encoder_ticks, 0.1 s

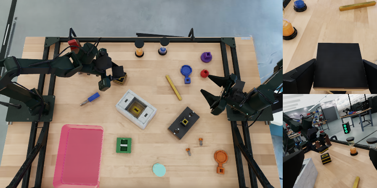R joints 42 0 0 10 72 6, 49 -260 205, 54 84 4, 82 -51 -28, 80. L joints 33 86 37 8 19 14, 156 110 85, 12 -77 -63, -99 -15 0, 54. Camera -226 -8 932, 31 0 -95, 0 -100 -1
2522,2052,2051,2162,2870,2115,80,2427,3028,2465,2143,2259,2213,54

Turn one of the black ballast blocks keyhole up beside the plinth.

2522,2052,2051,2162,2870,2115,80,2447,3063,2518,2083,2308,2154,13
